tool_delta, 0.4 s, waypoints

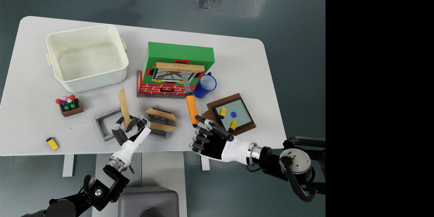R 189 488 142, -50 -3 86, -3 100 2, 17, tips -63 125 174, -72 166 192, -67 123 143, -86 121 132, -107 126 124. L 7 644 177, -37 43 83, 93 23 30, 18, tips 31 116 190, 33 172 200, 40 128 150, 61 130 141, 82 136 135. Camera 748, 19 93 31, 98 -20 0

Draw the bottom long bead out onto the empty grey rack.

R499501499500500500483t500499500i500499500 L487492505506476477482t500500500i500500500
